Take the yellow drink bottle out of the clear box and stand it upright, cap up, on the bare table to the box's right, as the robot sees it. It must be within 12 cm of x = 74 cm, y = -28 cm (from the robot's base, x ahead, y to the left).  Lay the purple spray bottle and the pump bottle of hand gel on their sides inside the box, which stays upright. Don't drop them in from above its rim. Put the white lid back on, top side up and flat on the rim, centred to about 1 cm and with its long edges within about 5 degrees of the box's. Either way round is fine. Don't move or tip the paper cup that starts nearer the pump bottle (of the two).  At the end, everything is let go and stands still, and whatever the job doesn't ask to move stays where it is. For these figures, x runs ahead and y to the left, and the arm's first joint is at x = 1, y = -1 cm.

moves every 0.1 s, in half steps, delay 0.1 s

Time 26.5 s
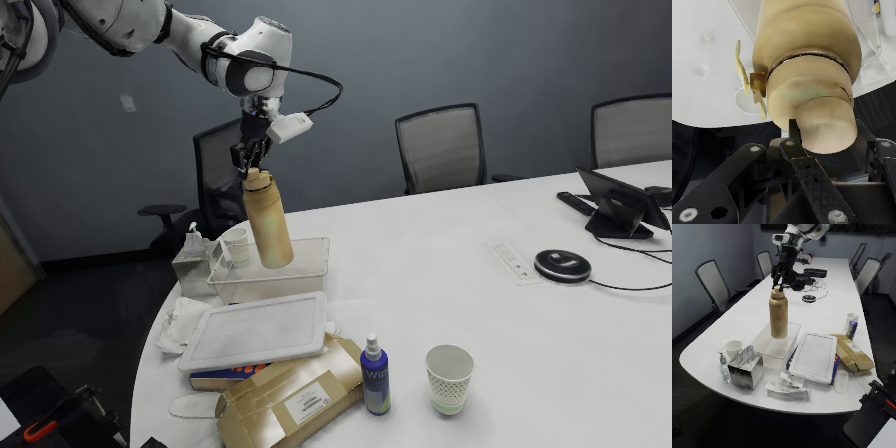C528 R437571463461590521452500412040e410485345

R614444428509548511490
R621452426510548508490
R621452428509548505490
R620452430509548503490
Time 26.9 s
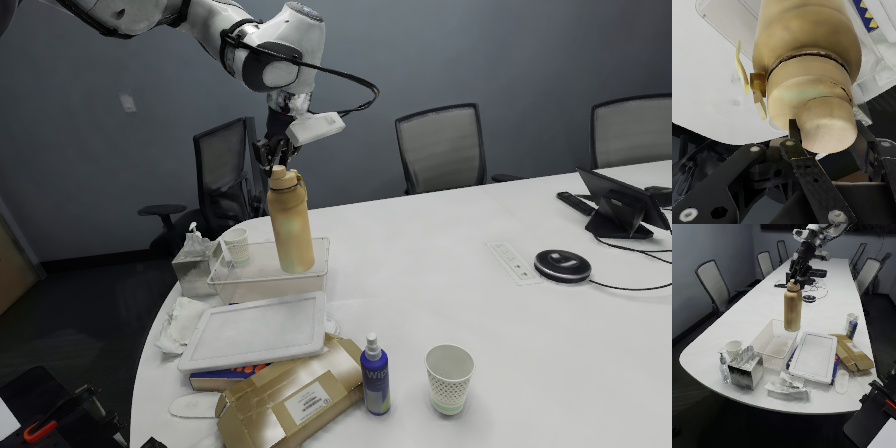C528 R457569450465588531431498428040e413479336

R619454434509548503490
R617458438511548504490
R616472442512546502490
R617484446512546502490
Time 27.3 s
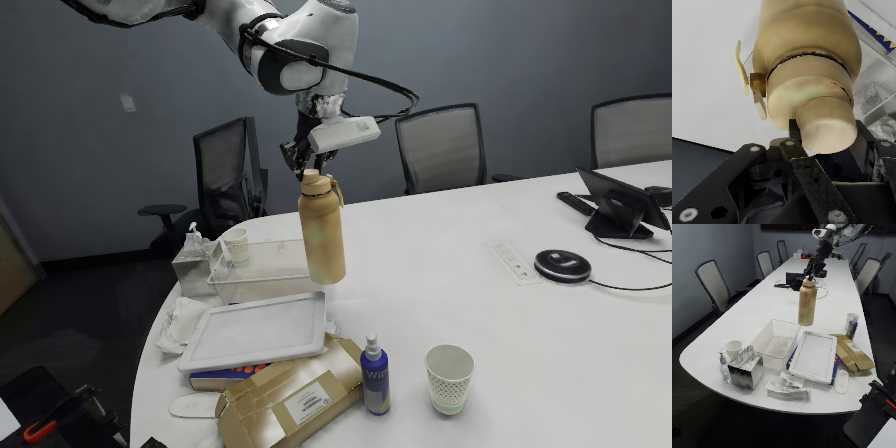C528 R478568437475589539415498448040e414476329

R613506451510544501490
R610520454510542501490
R602536464512538502490
R599550474512534502490
